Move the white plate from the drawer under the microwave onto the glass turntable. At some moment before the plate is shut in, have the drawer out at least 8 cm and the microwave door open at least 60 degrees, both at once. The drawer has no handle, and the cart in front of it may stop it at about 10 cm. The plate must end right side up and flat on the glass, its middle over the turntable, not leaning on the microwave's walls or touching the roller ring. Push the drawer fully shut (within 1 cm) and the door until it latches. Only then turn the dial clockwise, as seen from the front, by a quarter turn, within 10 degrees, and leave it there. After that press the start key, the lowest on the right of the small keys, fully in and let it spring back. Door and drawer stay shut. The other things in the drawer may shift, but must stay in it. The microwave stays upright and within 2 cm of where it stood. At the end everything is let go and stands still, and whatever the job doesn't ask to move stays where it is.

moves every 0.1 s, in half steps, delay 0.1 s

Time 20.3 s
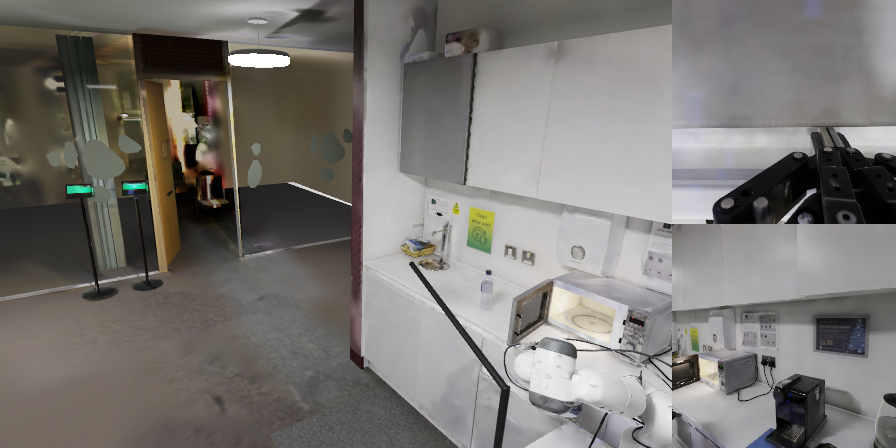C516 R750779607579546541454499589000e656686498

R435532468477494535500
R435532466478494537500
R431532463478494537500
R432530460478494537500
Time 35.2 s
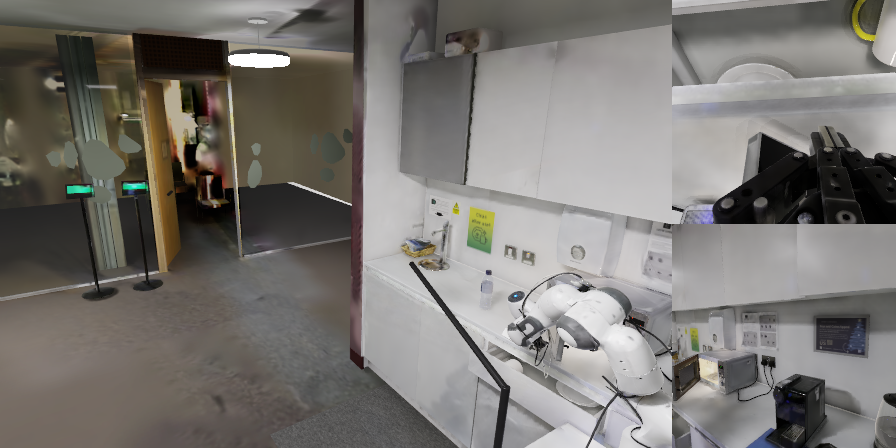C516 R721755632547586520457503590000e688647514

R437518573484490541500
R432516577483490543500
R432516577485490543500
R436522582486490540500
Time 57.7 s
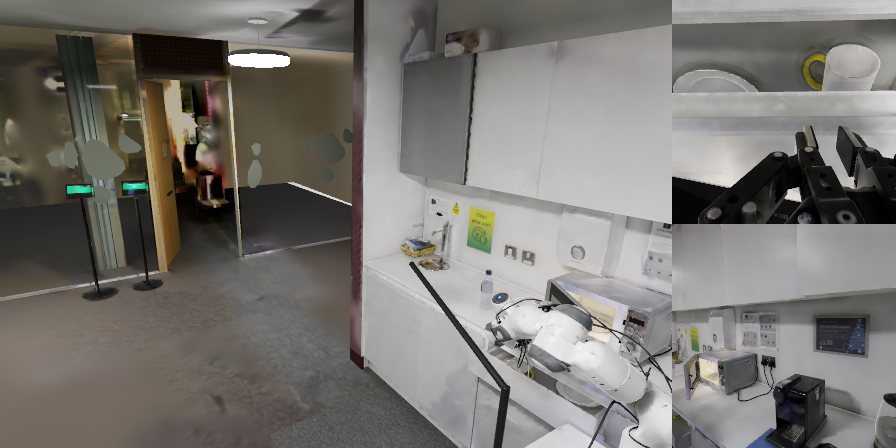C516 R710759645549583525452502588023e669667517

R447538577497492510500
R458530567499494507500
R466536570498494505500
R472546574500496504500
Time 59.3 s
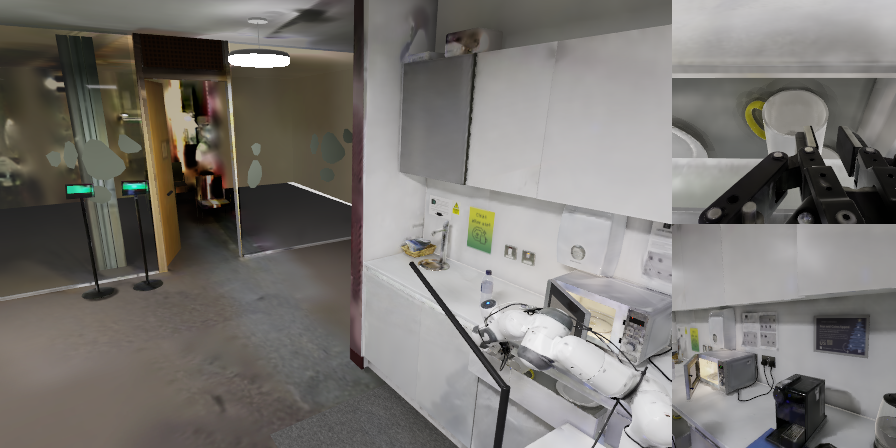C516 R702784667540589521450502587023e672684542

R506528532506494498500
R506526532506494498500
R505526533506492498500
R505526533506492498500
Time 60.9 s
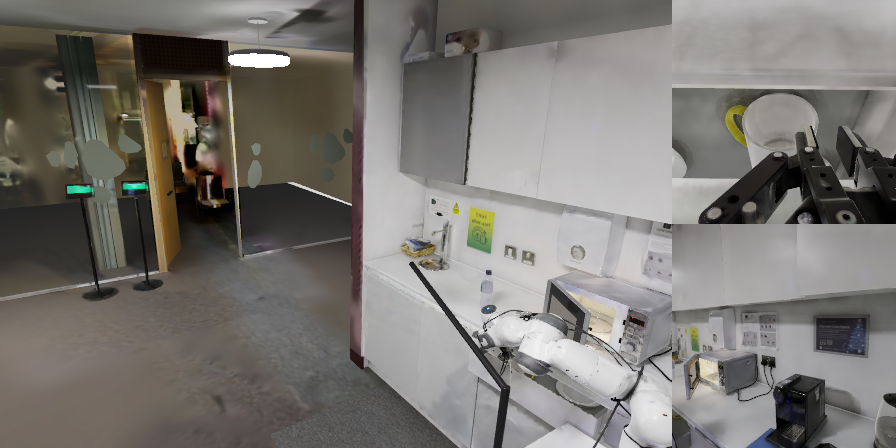C516 R704791672540588524448501585023e673691546

R500496496
R498498494
R497500493
R497500493
R497500493
R497500493
R499500492
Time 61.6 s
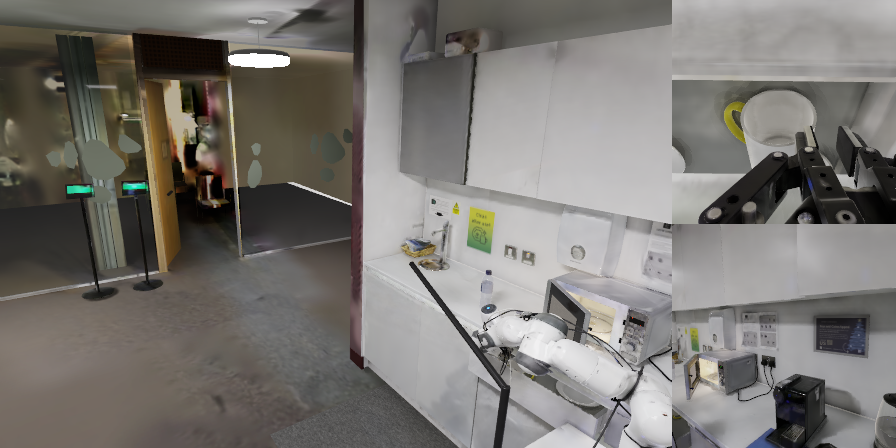C516 R704790673540588525447500585023e673691546

R500500494
R502500495
R502498495
R503498497
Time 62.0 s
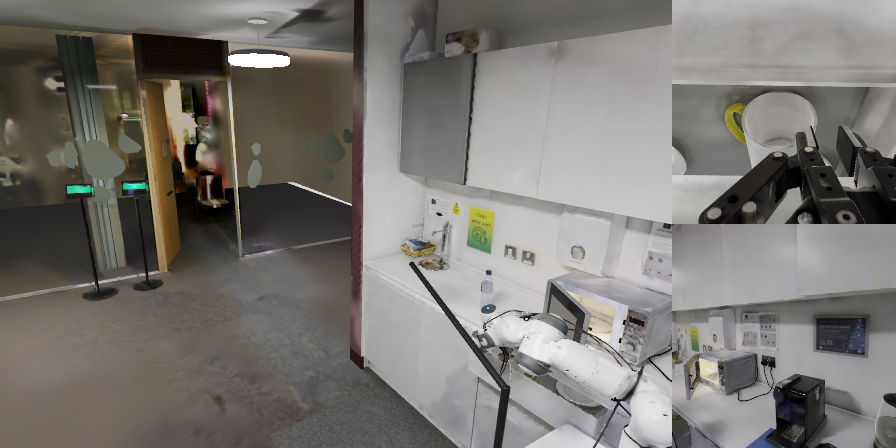C516 R704791672540588524448501585023e672691546

R501498497
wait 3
R505514502506500493500
R509530507510498487500
R513540512512496482500
R519548520516496481500
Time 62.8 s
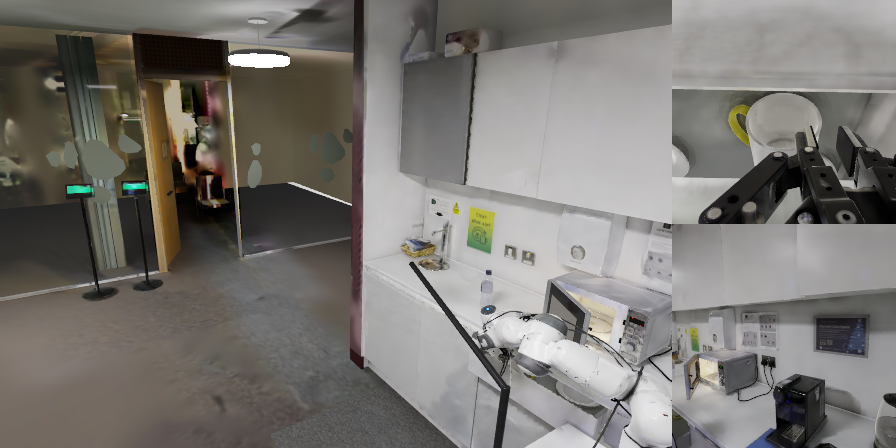C516 R704792671542588524447502585023e672692546

R523548525515498483500
R526542528514498486500
R523536530511500489500
R520532533510500494500
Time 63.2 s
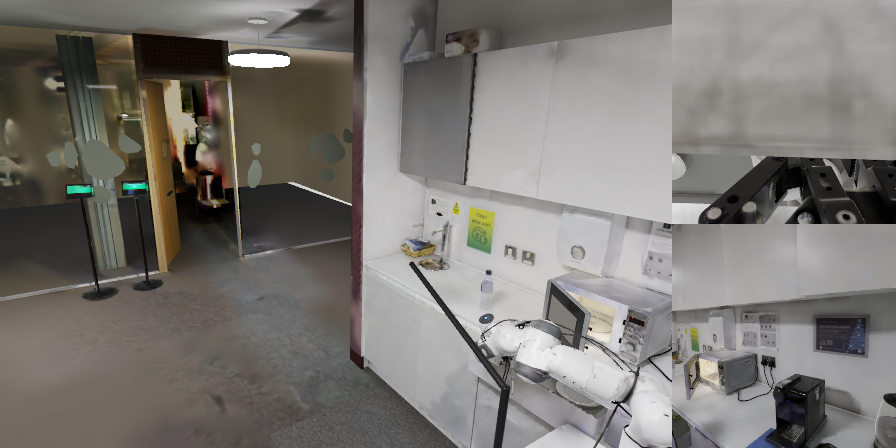C516 R707798671547584527446503584023e670698545

R517532536509500496500
R517532536508500499500
R512530536508500499500
R509528533506500500500
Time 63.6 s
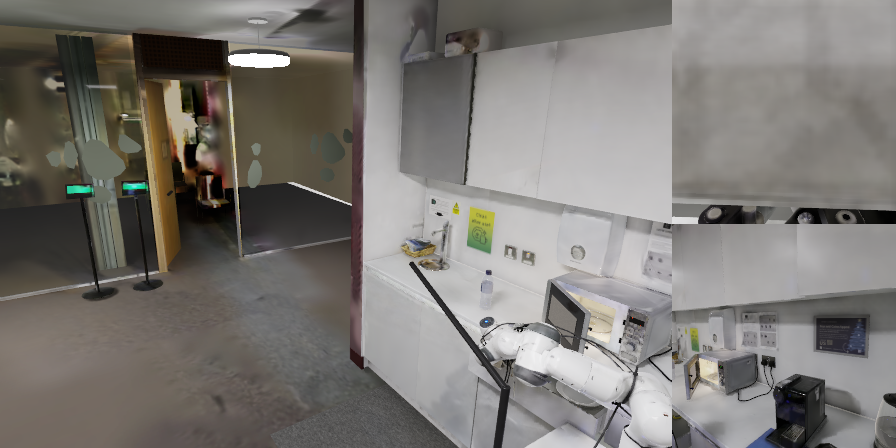C516 R710801672549583528447503585023e670701546

R505530533506498500500
R504530531507498501500
R503532529507498501500
R505534528505498502500
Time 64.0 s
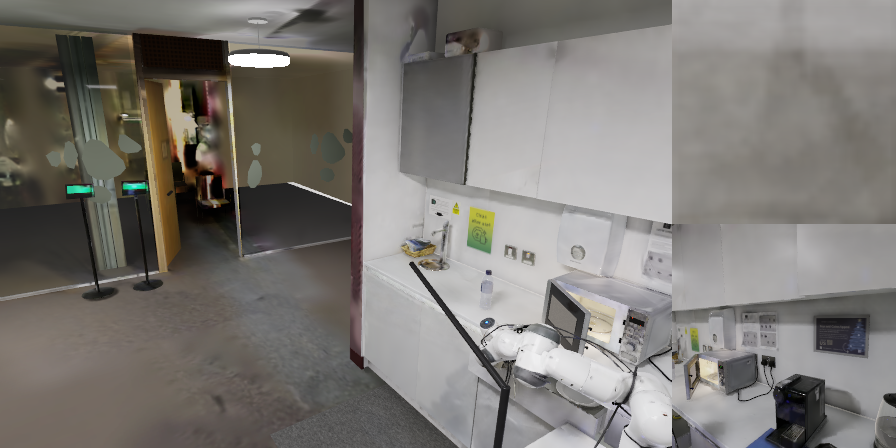C516 R711802673549582528447503585023e671703547

R506534530
R505530528
R502526527505498502500
R500524526505498502500
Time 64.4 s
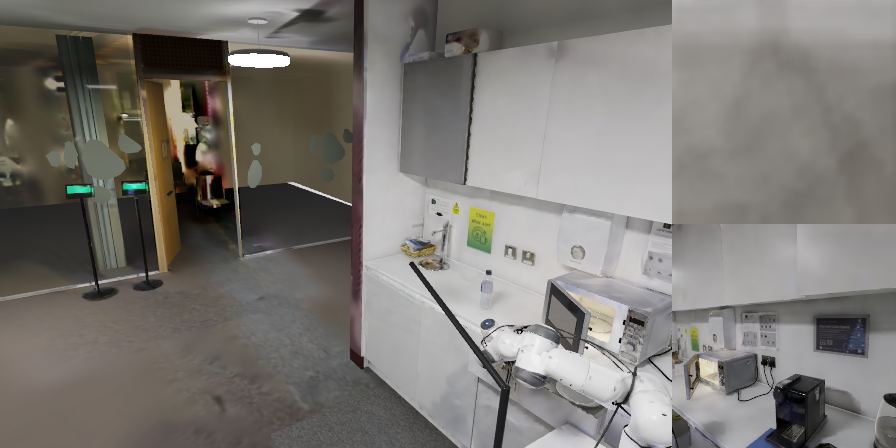C516 R712804674549582528447503585023e671704548

R499522524505498502500
R499522524505498502500
R499520520
R502514514
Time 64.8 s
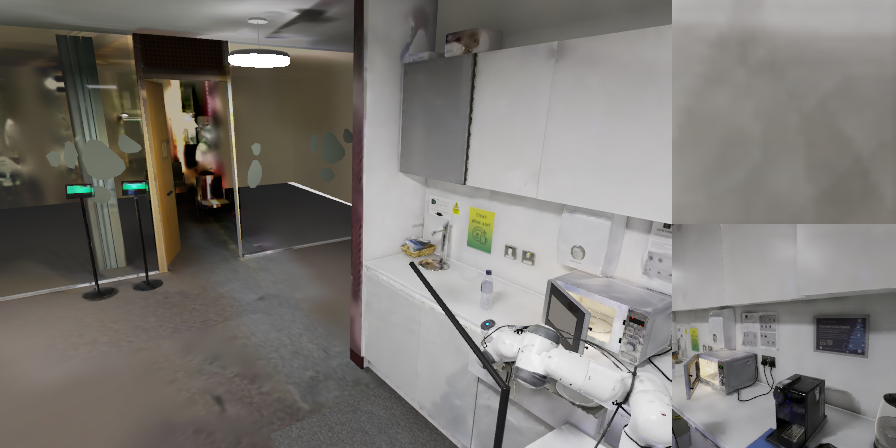C516 R712805676548582529446502584023e672705549

R499506509
hold
R497498499
R497496497
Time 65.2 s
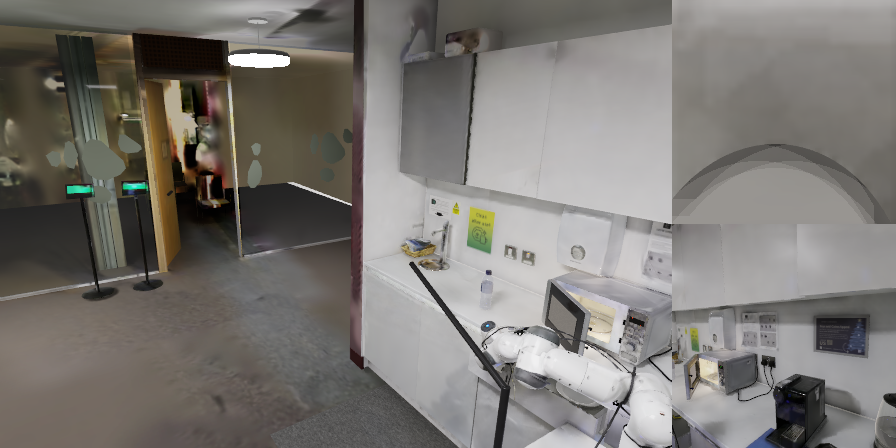C516 R712807678548582531446500584023e673707551

R499496496
R499496496
R500496496
R500496496
R500496496
R500496496
R500496496
R500496496500500500477
R500496496500500500477
R500496496500500500480
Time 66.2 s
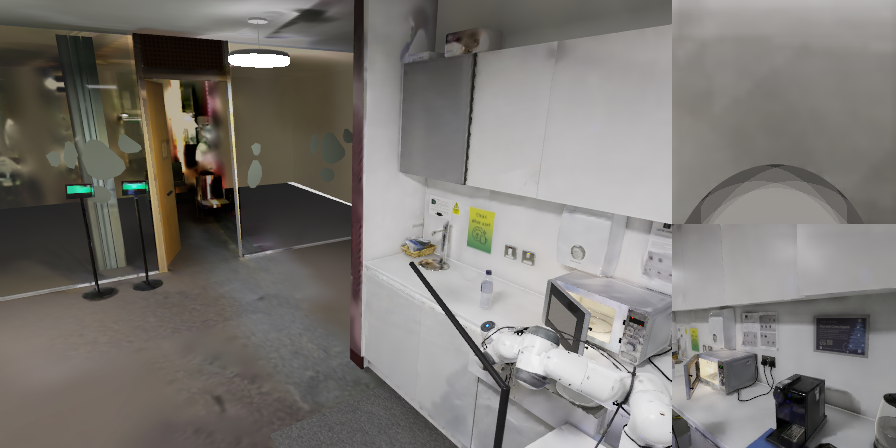C516 R712807678548582531446500584016e673707551

R500496496500502500489
R500496496
R501496497
R501496497
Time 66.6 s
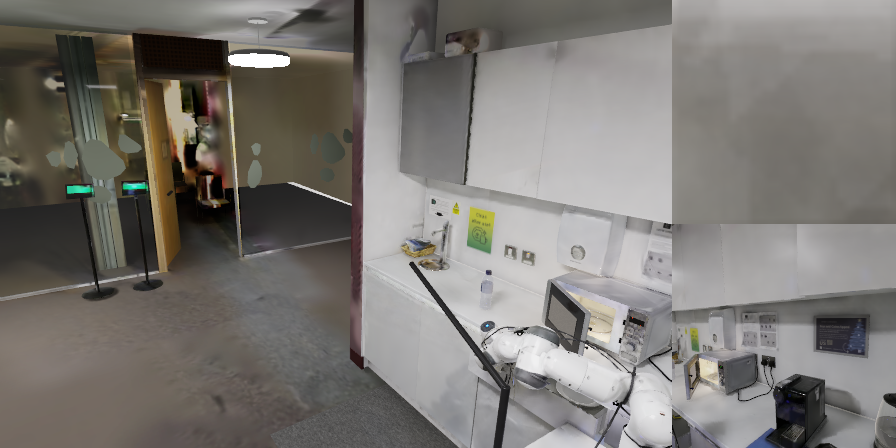C516 R712807677548582531446500584000e673707551

hold
hold
hold
hold
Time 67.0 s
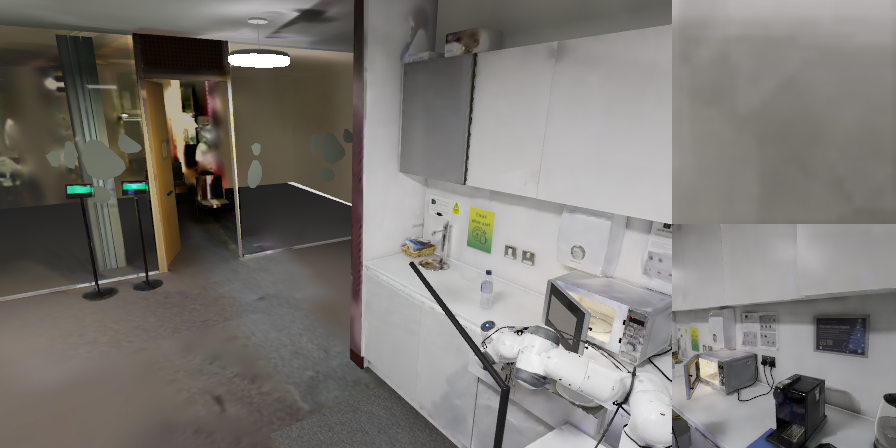C516 R712806677548582531446500584000e673706550

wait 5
R497496497498498501500
R491490495
R488482492497494503500
R485478489498494505500
R484474487496492506500
R484472487494490507500
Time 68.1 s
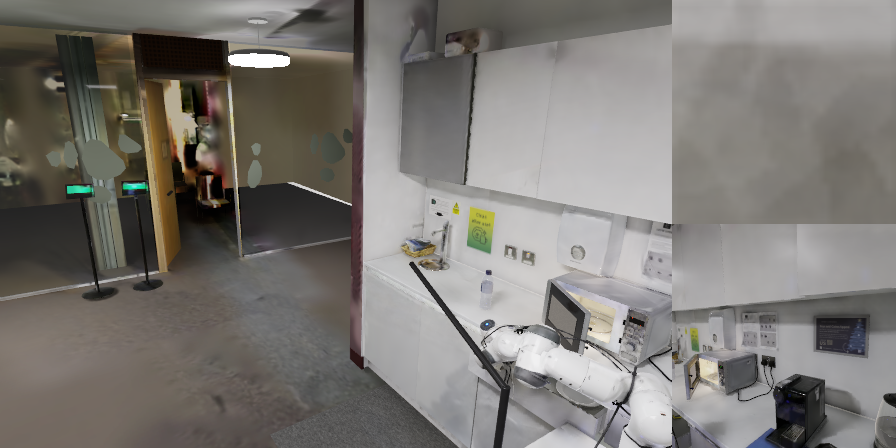C516 R711805677547583531446499584000e672705550

R490478491496490506500
R495488493496492506500
R499496496497492503500
R497502499497492503500
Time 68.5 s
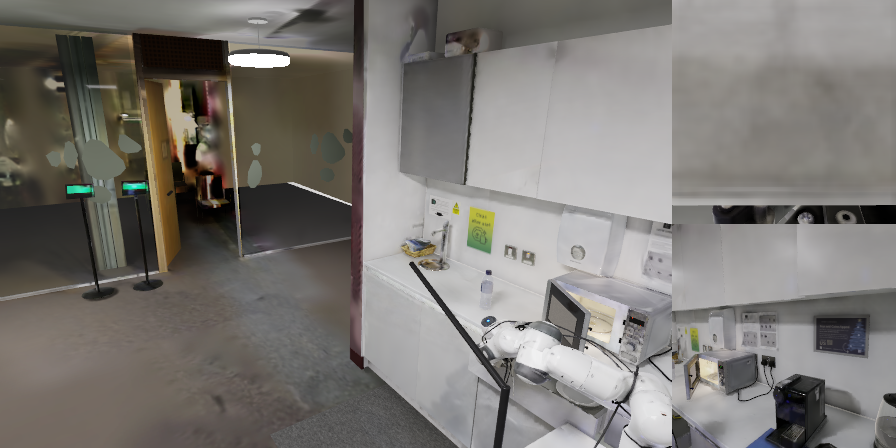C516 R709801675545584530445499584000e672700548

R496506500499492503500
R496506500499494503500
R494504502499494503500
R496502501
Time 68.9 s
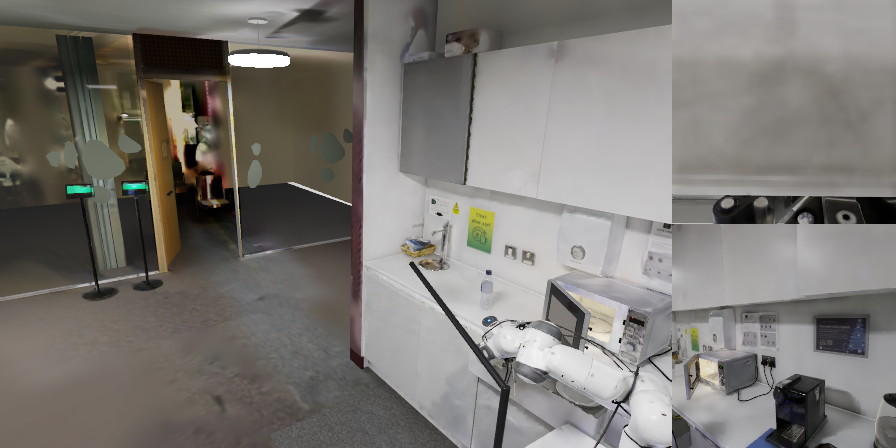C516 R709801675544584530444500583000e672700548

R497500503
hold
hold
hold
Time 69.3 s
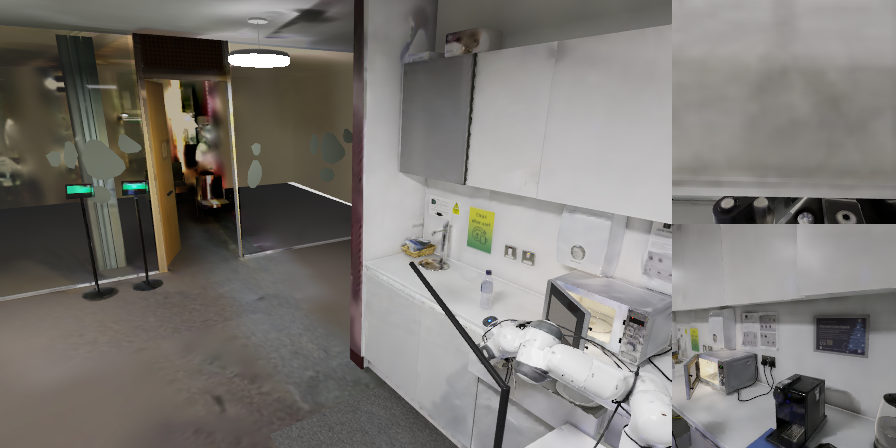C516 R709801675543585531442500582000e672699548

hold
R501502504
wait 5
R495490498500504500500
R493480492498506501500
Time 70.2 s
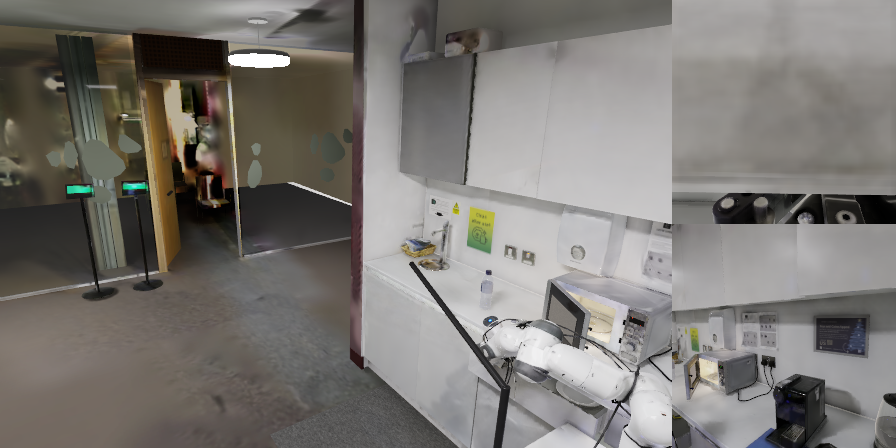C516 R709801675543585531443499582000e672699548

R490472487498510501500
R489464478496512501500
R490458474494514502500
R490454470494514502500
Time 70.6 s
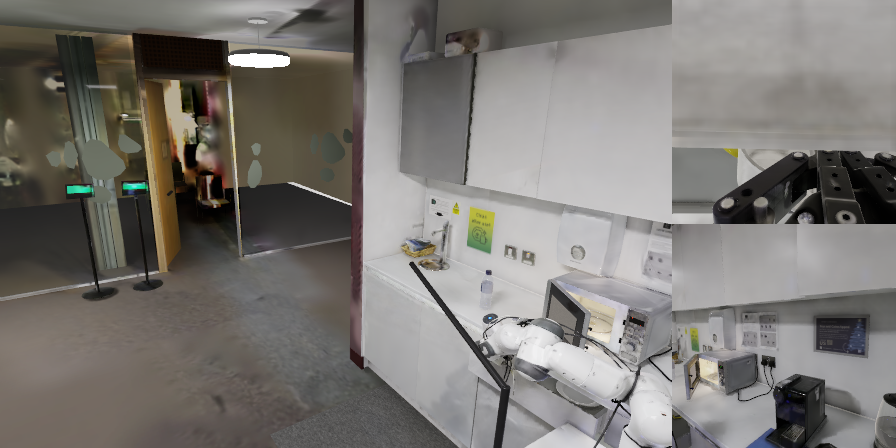C516 R707798675541586530443499582000e672697548

R491452467493512503500
R494452464493510505500
R500464468494508502500
R505476470496506500500
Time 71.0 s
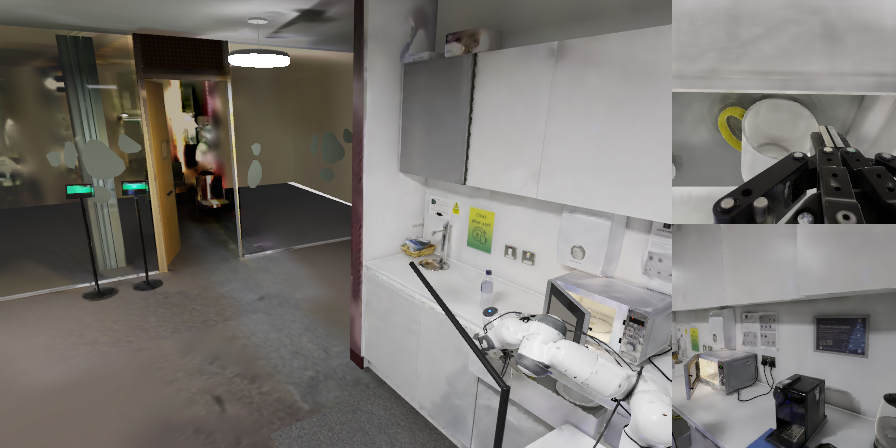C516 R704793673539588527446498584000e673692547

R508488473496506495500
R511494474496504495500
R510496477495504493500
R509494479497504493500
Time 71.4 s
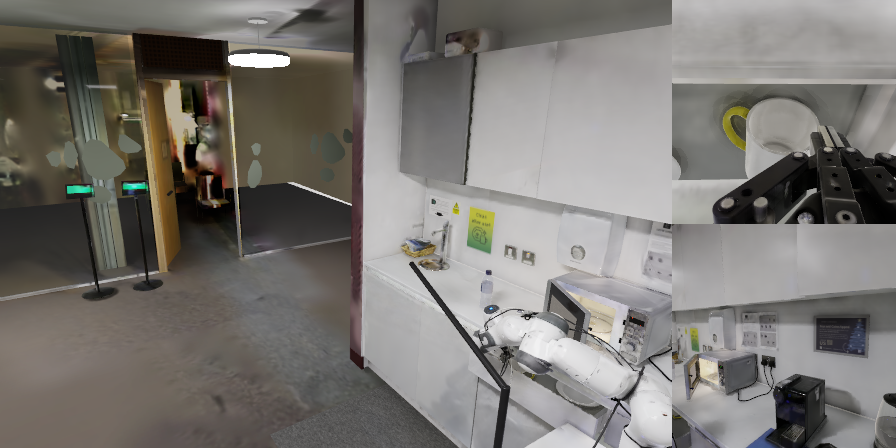C516 R704791672537589526447498585000e673690546

R507492484498504494500
R507494491
R506498498
R507500501
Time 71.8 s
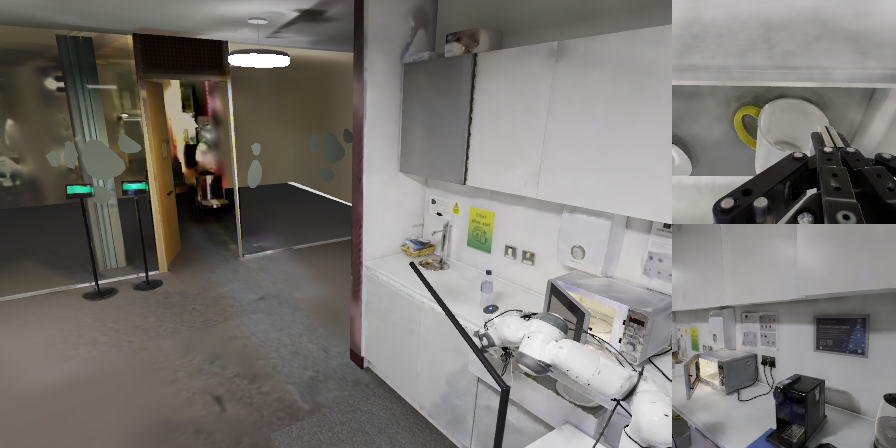C516 R705790670539589524447500585000e672689544

R506502504
R504502505
R501502504
R500504504
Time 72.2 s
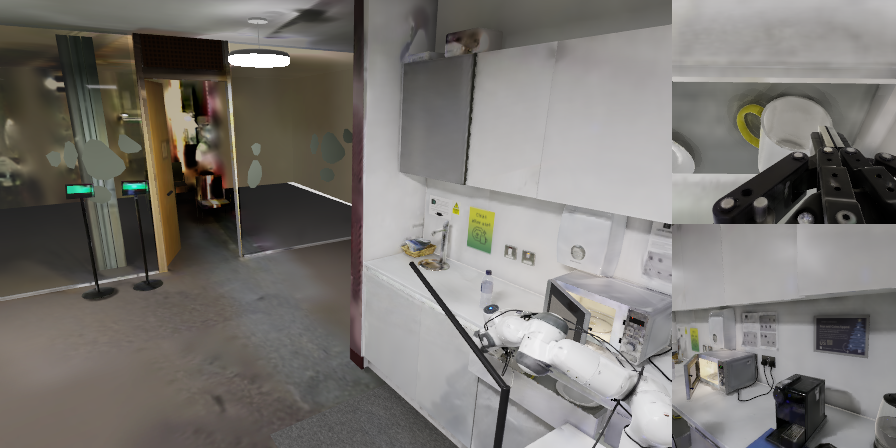C516 R705790669540589524448500585000e671689544

R500502504
R500502504
R498500505
R498498505
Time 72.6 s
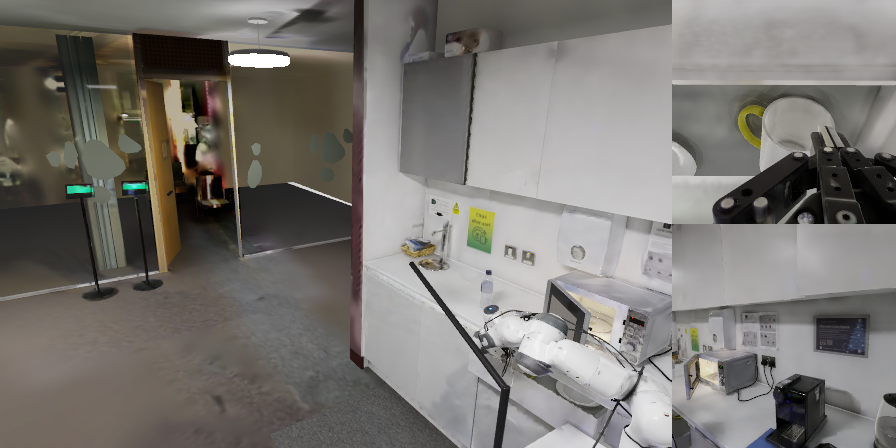C516 R706790669540589523449501586000e671690544

R498498505
R500500504
R499500503
hold
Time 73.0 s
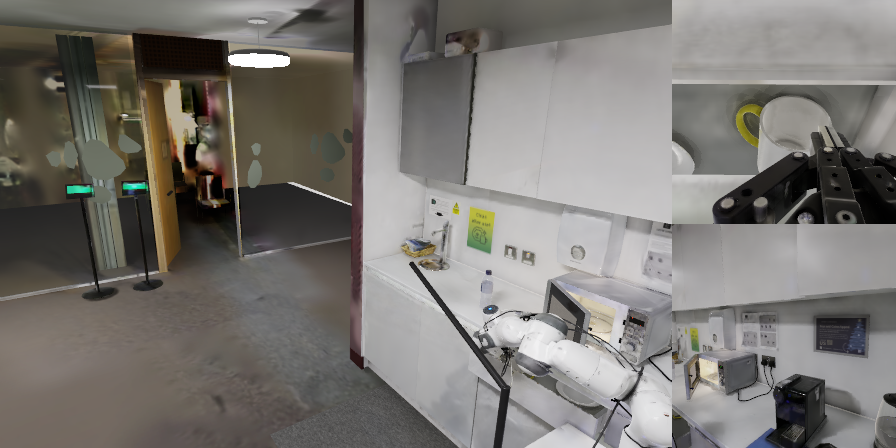C516 R705790670540588524448500586000e671690544

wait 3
R514504481501500497536
R526506464502502495536
R539512448505502491533
R544514439510502487525
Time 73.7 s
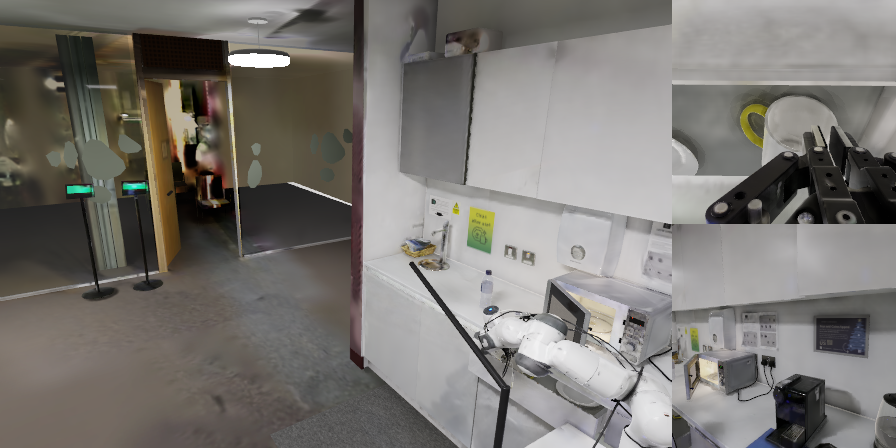C516 R706791669541588523449501586011e671690544

R544524448513502484516
R542532459516502481508
R538534476515502483500
R535532490512502487500
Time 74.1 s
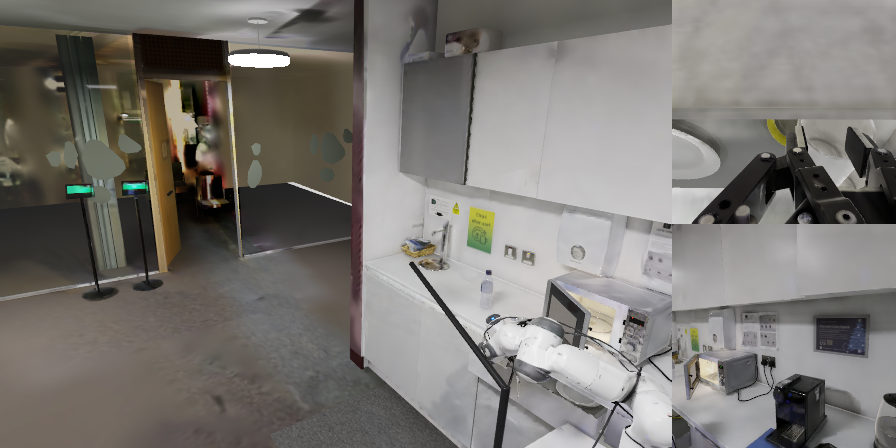C516 R713795662548584525451502587036e667693539

R532528500509500490500
R528526506507500495500
R523524508506498500500
R518524512505498502500
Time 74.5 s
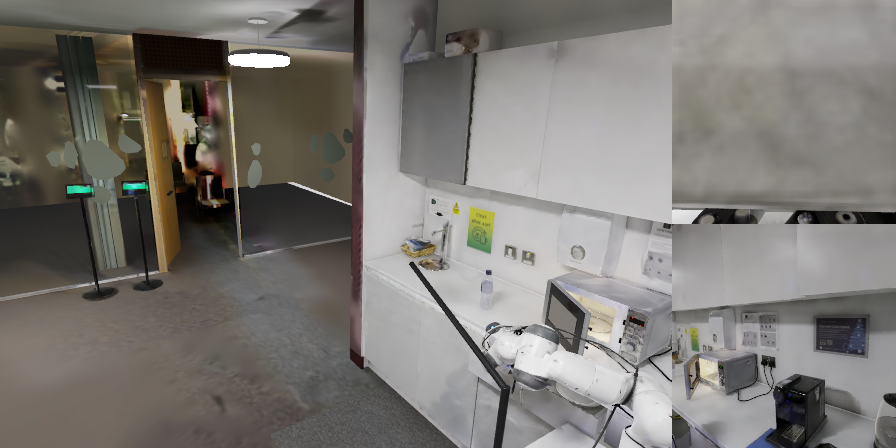C516 R717799661553580527452503587036e665698538

R511520511504498505500
R506522510504498505500
R502524510502498506500
R502526510502498506500
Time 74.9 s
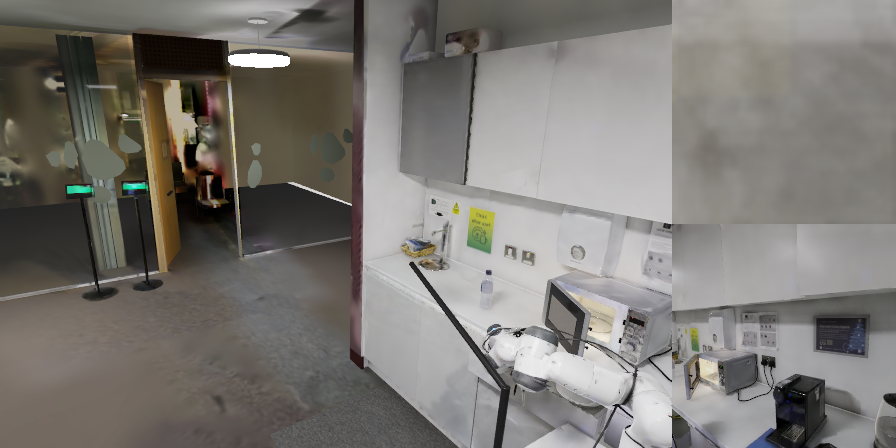C516 R720801662555579528452503588036e665701540

R502528510502498506500
R504528509502498506500
R504528509503498507500
R501524508503498507500
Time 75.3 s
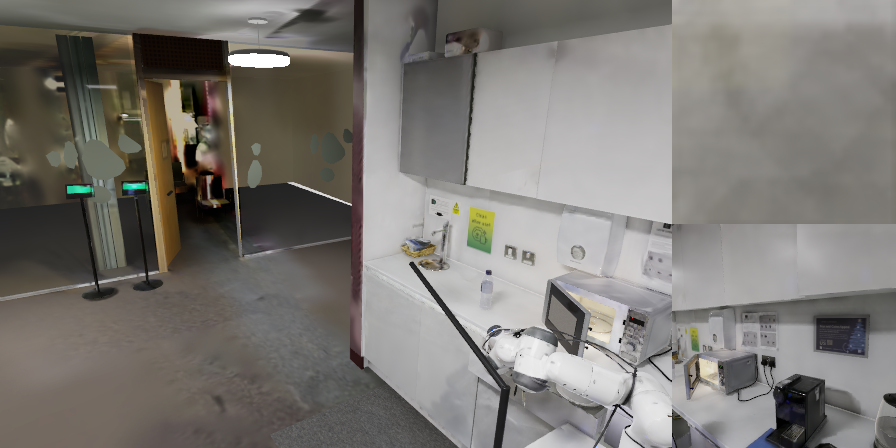C516 R721802662555579527452503588036e666702541

R499520507503498507500
R494516507503496507500
R493514505503496507500
R493512503502496506500
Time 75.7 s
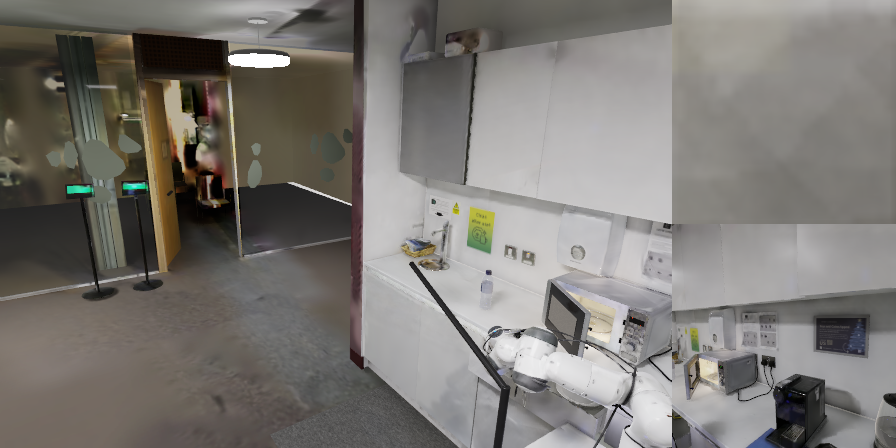C516 R722804663555579528452502588036e666703542

R496510501
R498506501
hold
hold
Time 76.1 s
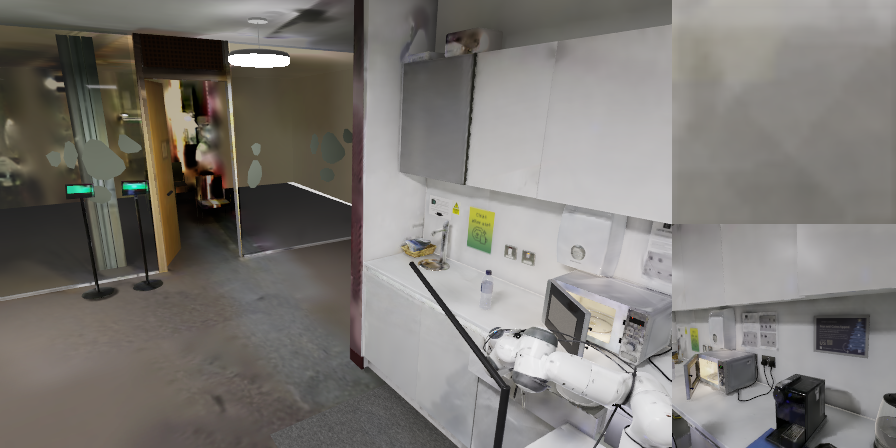C516 R721805663553580529451500587036e667703542

hold
hold
hold
hold
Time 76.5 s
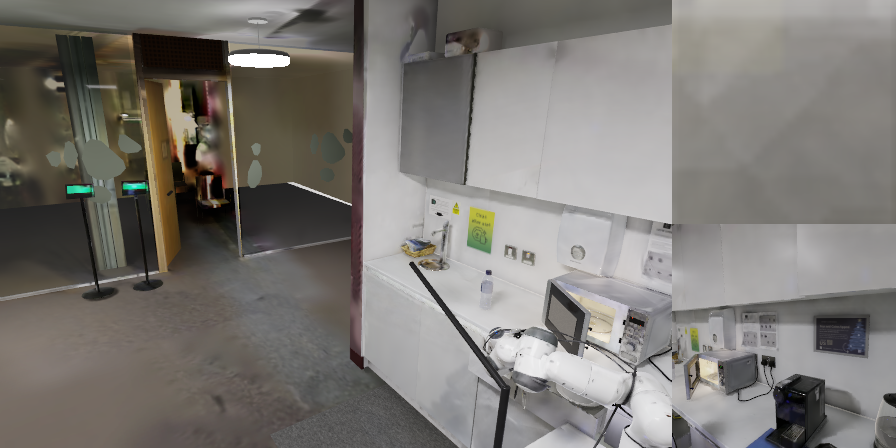C516 R721805664553580529451501587036e667703542

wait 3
R499498496501500502463
R499498496501500502463
R499498496500502500466
R500498496500502500476
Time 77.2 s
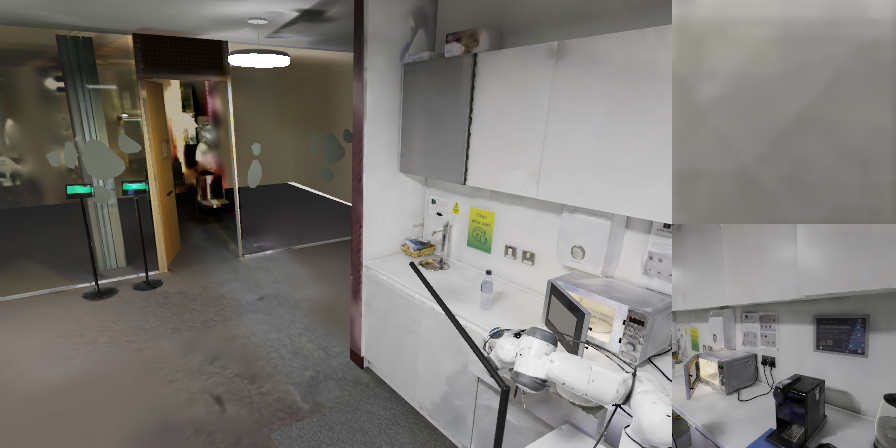C516 R721805664553580530451500587020e667703542

R500498496500502500485
R500498496500502500492
R499498496500502500492
R499498496500502500492
R499498496
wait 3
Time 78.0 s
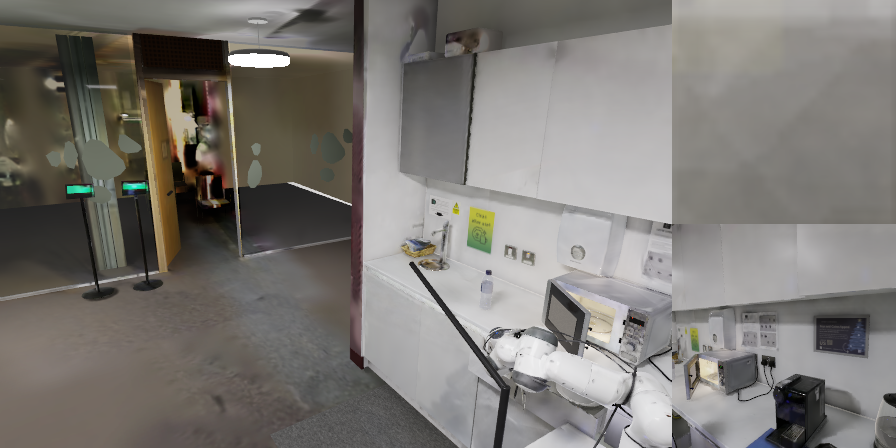C516 R721805664552580530451500587007e667703542

hold
hold
hold
hold
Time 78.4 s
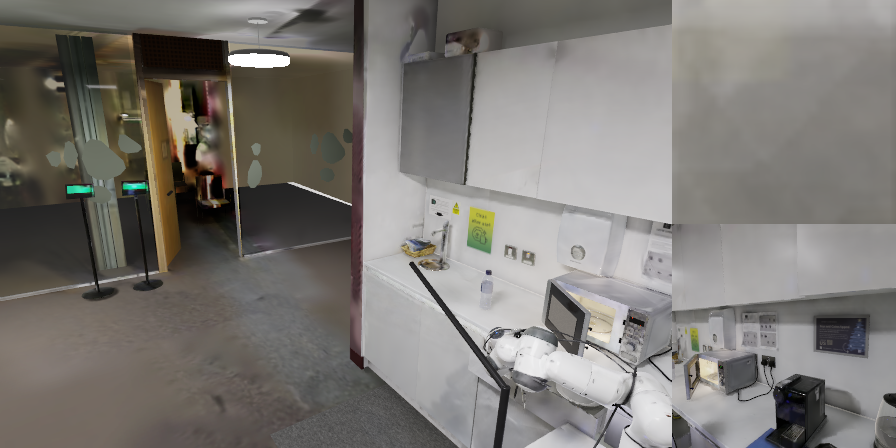C516 R721805663552580529451500587007e667703542

hold
hold
hold
hold
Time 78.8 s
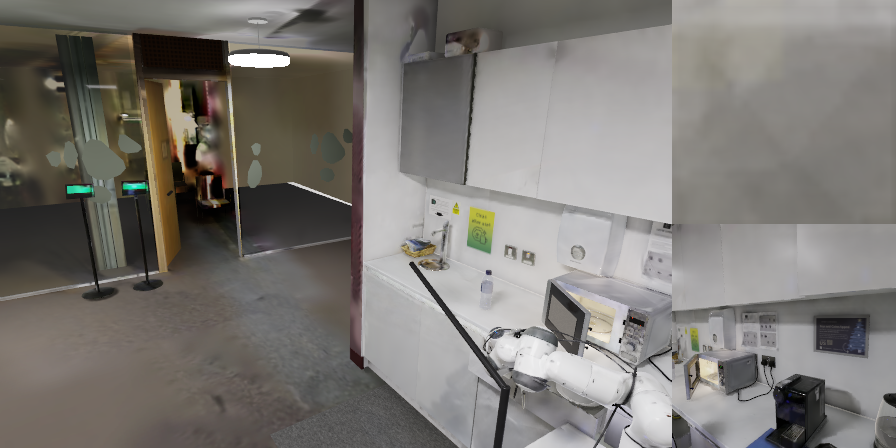C516 R721805663552580529451500587007e667702542

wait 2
R502500499498496501493
R499498498498492501493
R497498499499488503493
R497496497497484503493
R495496498497482503493
R490494497498480505493
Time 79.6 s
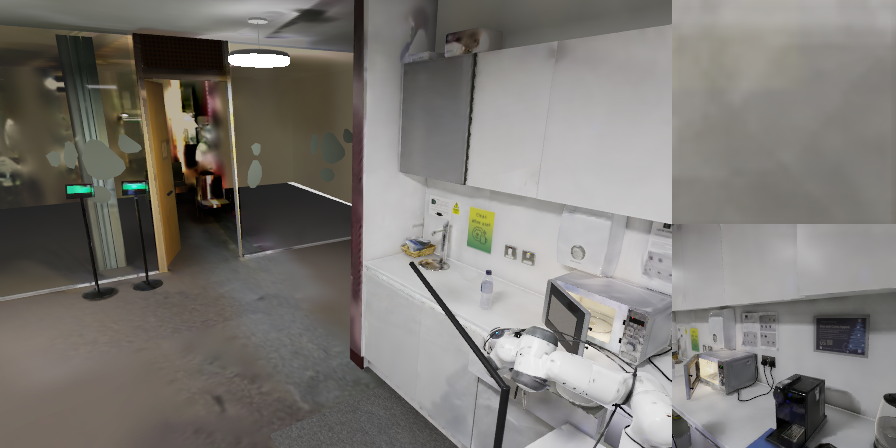C516 R721805663552580530450501586007e667702542

R491494499498484505493
R492496501498486505493
R495496504500490504529
R496496506500490504529
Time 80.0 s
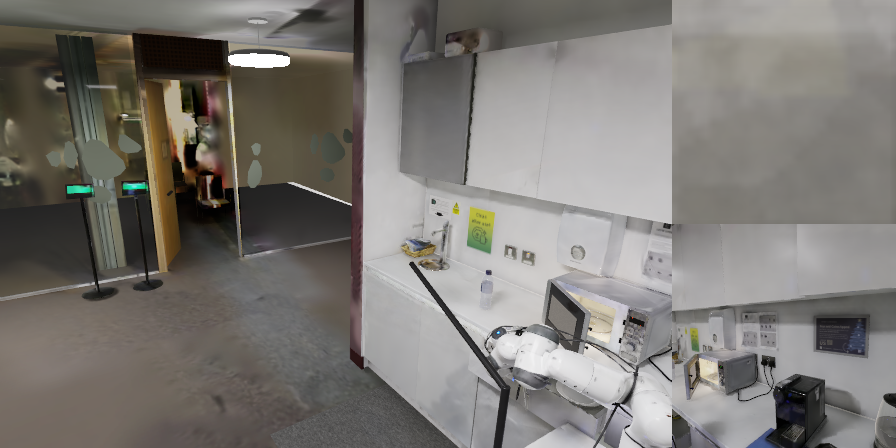C516 R720805662550581531446501584007e667700541

R497496508501490504528
R499498507501492502519
R500502504499494503511
R501502504
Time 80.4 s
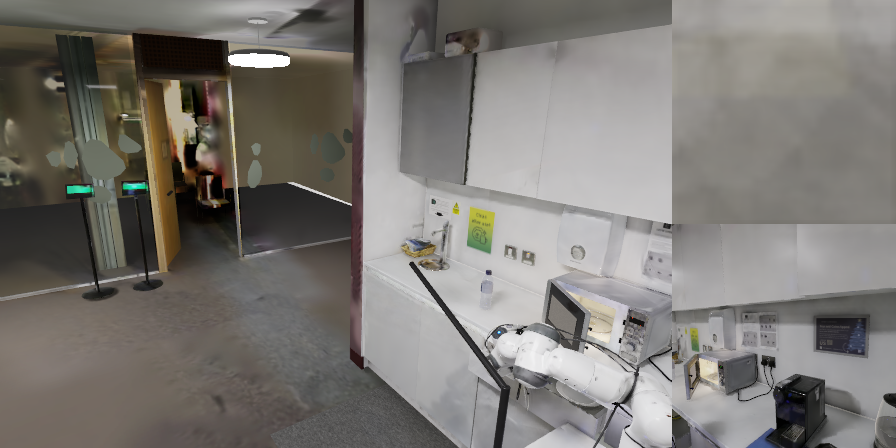C516 R719804662549581532444501583034e667698541

R502502506
R501502504
hold
hold
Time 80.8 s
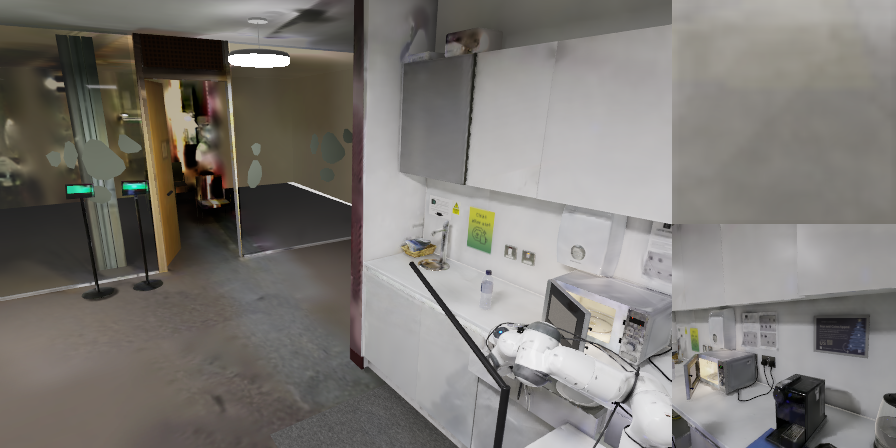C516 R720804662548582532443501582036e668697542

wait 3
R496492500
R490486497
R487478494
R485472491
R483462483497504503500
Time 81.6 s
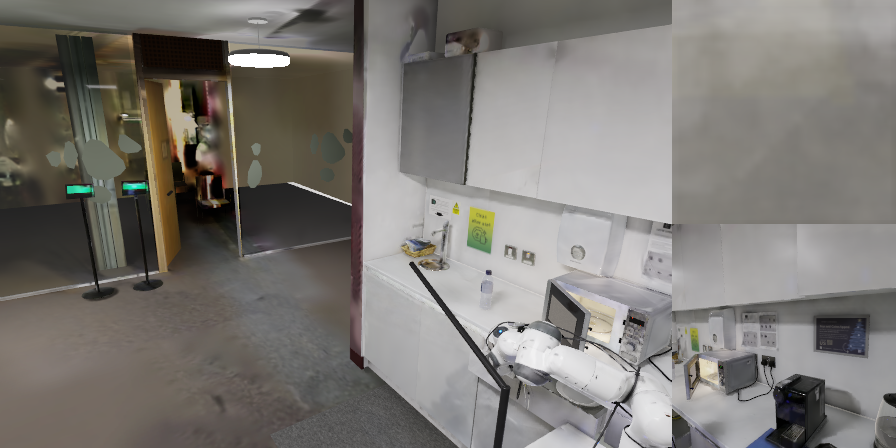C516 R719804662547582533443500582036e668697542

R482452477494508507500
R476446484490510508500
R471444492489512511500
R466452507489510509500
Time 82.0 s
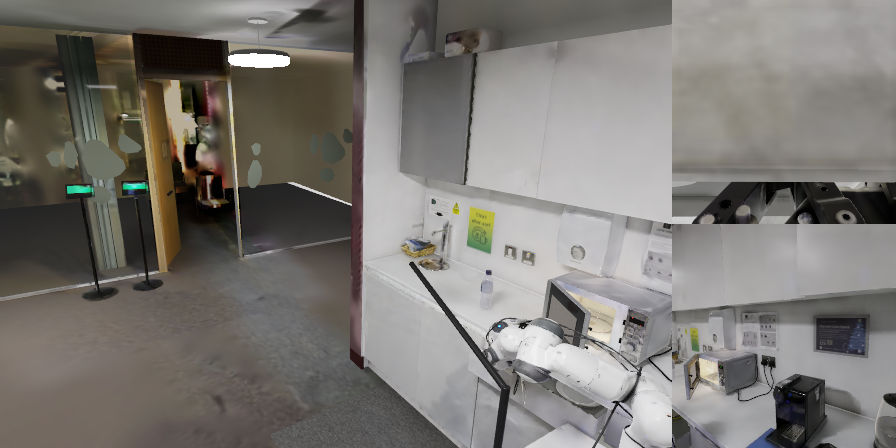C516 R715799662544584532444499583036e668693541

R466462518491508506500
R473472524493506503500
R488486518495504498500
R496490517495504498500
